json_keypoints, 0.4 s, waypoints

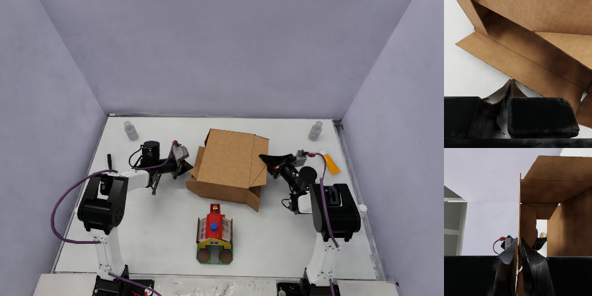R 449 -173 143, 83 56 3, 3 1 -100, 3. L 457 117 42, 39 -84 -37, -91 -41 -3, 0. Camera -86 -35 980, 56 2 -83, 2 -100 -1
{"right": {"points": [350.1, -240.0, 140.0, 448.9, -172.6, 154.7, 449.5, -172.4, 131.8]}, "left": {"points": [410.1, 217.9, 86.0, 447.9, 112.5, 41.7, 466.1, 120.6, 42.4]}}

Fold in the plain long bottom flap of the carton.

{"right": {"points": [345.5, -226.5, 130.6, 438.8, -150.7, 137.8, 438.2, -150.6, 117.8]}, "left": {"points": [399.9, 161.4, 110.4, 427.3, 51.6, 69.4, 446.6, 58.3, 69.4]}}
